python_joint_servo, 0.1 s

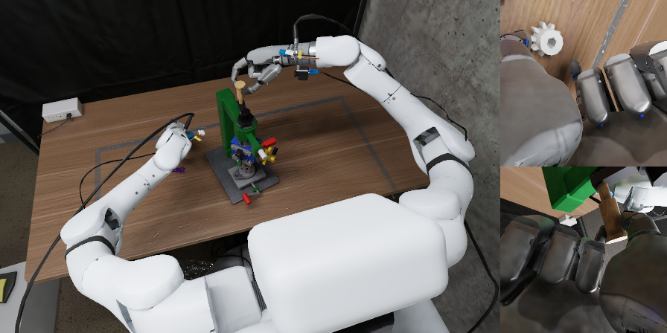R joints -8 -53 -34 -104 16 1 45, 547 -27 383, -24 60 -77, -93 -36 0, 18, tips -59 -150 230, -57 -177 232, -30 -144 134, -9 -147 131, 10 -154 122. L joints 2 43 76 -90 58 14 -42, 650 201 39, 7 50 -86, 99 -12 1, 54, tips -67 136 225, -67 204 227, -30 153 127, -9 155 124, 10 161 115. Camera -82 119 993, 52 -14 -84, -27 -96 0
right.servo_j([-0.135, -0.924, -0.597, -1.811, 0.278, 0.021, 0.781])
right.gripper.move(0.018)
right.move_thumb(-0.059, -0.150, 0.230)
right.move_index(-0.057, -0.177, 0.232)
right.move_middle(-0.030, -0.144, 0.134)
right.move_ring(-0.009, -0.147, 0.131)
right.move_little(0.010, -0.154, 0.122)
left.servo_j([0.042, 0.752, 1.318, -1.570, 1.007, 0.250, -0.738])
left.gripper.move(0.054)
left.move_thumb(-0.067, 0.136, 0.225)
left.move_index(-0.067, 0.204, 0.227)
left.move_middle(-0.030, 0.153, 0.127)
left.move_ring(-0.009, 0.155, 0.124)
left.move_little(0.010, 0.161, 0.115)

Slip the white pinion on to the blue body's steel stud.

right.servo_j([-0.138, -0.932, -0.593, -1.810, 0.280, 0.023, 0.782])
right.gripper.move(0.008)
right.move_thumb(-0.059, -0.149, 0.230)
left.servo_j([0.050, 0.750, 1.321, -1.550, 1.004, 0.243, -0.715])
left.gripper.move(0.053)
left.move_thumb(-0.067, 0.135, 0.225)
